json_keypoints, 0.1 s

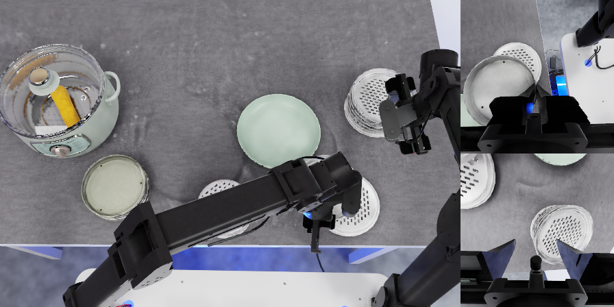R 396 -358 81, 23 5 -97, 96 17 23, 86. L 180 -186 77, -7 -41 -91, -99 16 0, 2. Camera -1 -3 884, 37 2 -93, 0 -100 -2
{"right": {"points": [369.1, -364.0, 198.1, 345.2, -367.0, 69.1, 447.2, -349.2, 93.7]}, "left": {"points": [187.9, -136.0, 185.6, 168.8, -183.8, 76.7, 190.9, -187.3, 76.6]}}

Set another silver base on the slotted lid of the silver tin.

{"right": {"points": [368.6, -362.6, 198.3, 343.6, -364.3, 69.2, 446.7, -346.6, 93.8]}, "left": {"points": [186.0, -172.6, 158.4, 156.9, -218.9, 51.1, 175.5, -226.1, 51.0]}}
